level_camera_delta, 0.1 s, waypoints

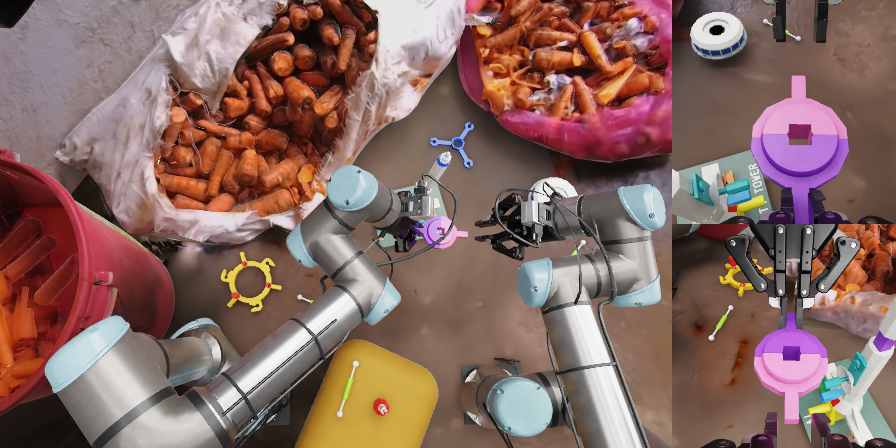R 311 972 221, -62 79 5, 7 0 100, 26. L 177 1007 233, 50 86 -4, -7 0 -100, 13. Camera 1265, 0 97 24, 100 0 0

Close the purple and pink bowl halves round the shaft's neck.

R499502500500500499499 L500498500500500500488
